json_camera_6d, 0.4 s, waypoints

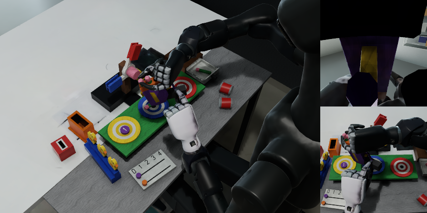R -57 -73 994, -98 16 -13, 20 79 -57, 14, tips 12 101 167, 13 135 184, -2 93 119, -22 96 123, -41 100 123. L 52 -37 1071, -12 -81 57, -8 -56 -82, 28, tips 31 107 165, 32 157 173, 30 105 106, 50 108 102, 68 113 99. Camera 1036, 0 -62 -78
{"right": {"position": [-0.057, -0.073, 0.994], "rotation": [-0.011, 0.588, 0.809, 0.201, 0.794, -0.574], "gripper": 0.014, "thumb": [0.012, 0.101, 0.167], "index": [0.013, 0.135, 0.184], "middle": [-0.002, 0.093, 0.119], "ring": [-0.022, 0.096, 0.123], "little": [-0.041, 0.100, 0.123]}, "left": {"position": [0.052, -0.037, 1.071], "rotation": [-0.989, 0.146, 0.000, -0.082, -0.561, -0.823], "gripper": 0.028, "thumb": [0.031, 0.107, 0.165], "index": [0.032, 0.157, 0.173], "middle": [0.030, 0.105, 0.106], "ring": [0.050, 0.108, 0.102], "little": [0.068, 0.113, 0.099]}}

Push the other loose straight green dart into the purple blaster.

{"right": {"position": [-0.055, -0.071, 0.997], "rotation": [-0.006, 0.579, 0.815, 0.208, 0.798, -0.566], "gripper": 0.000, "thumb": [0.012, 0.101, 0.167], "index": [0.013, 0.135, 0.184], "middle": [-0.002, 0.093, 0.119], "ring": [-0.022, 0.096, 0.123], "little": [-0.041, 0.100, 0.123]}, "left": {"position": [0.053, -0.037, 1.071], "rotation": [-0.990, 0.142, 0.001, -0.080, -0.554, -0.828], "gripper": 0.004, "thumb": [0.031, 0.106, 0.165], "index": [0.032, 0.157, 0.173], "middle": [0.030, 0.105, 0.106], "ring": [0.050, 0.108, 0.102], "little": [0.068, 0.113, 0.099]}}
